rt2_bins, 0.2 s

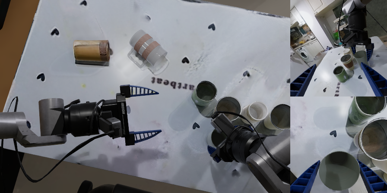R 297 -218 89, 18 24 -95, 80 -60 0, 83. L 311 6 248, 32 -95 -4, -87 -27 -41, 102. Camera 174 3 1061, 21 5 -98, 21 -98 0

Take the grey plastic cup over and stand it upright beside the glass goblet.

0 127 126 145 128 128 128 46 128 128 128 128 128 128 1
